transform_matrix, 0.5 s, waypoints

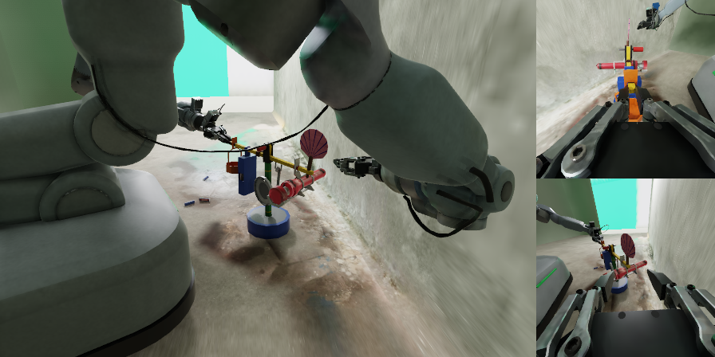R 389 -303 357, 25 95 -18, 97 -26 0, 59. L 327 217 299, 29 -91 -29, -95 -30 0, 12. Camera -104 -749 558, 49 79 -36, 85 -52 0
right matrix: 0.050 0.966 0.252 0.389 0.178 -0.257 0.950 -0.303 0.983 -0.003 -0.185 0.357; gripper: 0.059
left matrix: 0.089 -0.953 0.290 0.327 -0.275 -0.304 -0.912 0.217 0.957 0.001 -0.289 0.299; gripper: 0.012

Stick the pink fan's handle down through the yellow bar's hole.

right matrix: 0.049 0.966 0.255 0.391 0.176 -0.260 0.950 -0.304 0.983 -0.002 -0.183 0.358; gripper: 0.060
left matrix: 0.070 -0.981 0.179 0.349 -0.333 -0.192 -0.923 0.224 0.940 0.005 -0.341 0.308; gripper: 0.000
